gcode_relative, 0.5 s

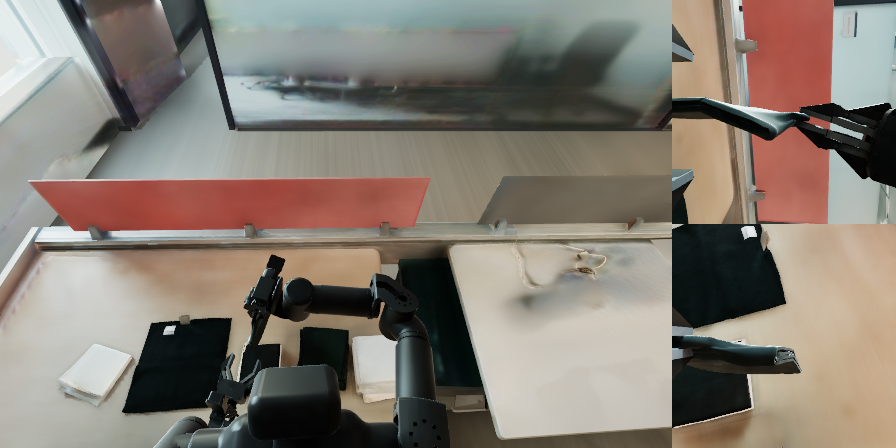R 388 160 290, 8 30 -95, -24 -92 -31, 9. L 283 194 191, 97 -25 -2, -25 -97 0, 78. Camera -54 -57 1277, 63 -3 -78, -3 -100 2

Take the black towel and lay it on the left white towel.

T1 G91 G1 X0.0 Y0.0 Z0.0 A0.0 B0.0 C0.0 S0.0
T2 G91 G1 X32.8 Y-7.3 Z1.6 A-0.2 B-0.3 C-0.2 S16.7
